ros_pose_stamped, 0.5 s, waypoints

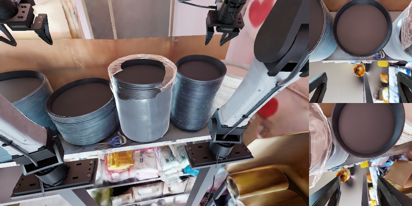R 265 -296 557, 45 -4 -89, -20 -98 -6, 50. L 271 300 583, 48 2 -88, 1 -100 -2, 98. Camera -230 1 697, 77 -12 -62, -16 -99 0
right_pose: {position: {x: 0.2653, y: -0.2965, z: 0.5574}, orientation: {x: -0.967, y: 0.107, z: -0.231, w: 0.007}}
right_gripper: {position: 0.0504}
left_pose: {position: {x: 0.2709, y: 0.3001, z: 0.5831}, orientation: {x: -0.968, y: -0.003, z: -0.249, w: 0.010}}
left_gripper: {position: 0.0982}

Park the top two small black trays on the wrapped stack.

right_pose: {position: {x: 0.2595, y: -0.2861, z: 0.5245}, orientation: {x: -0.795, y: 0.549, z: -0.245, w: 0.085}}
right_gripper: {position: 0.0357}
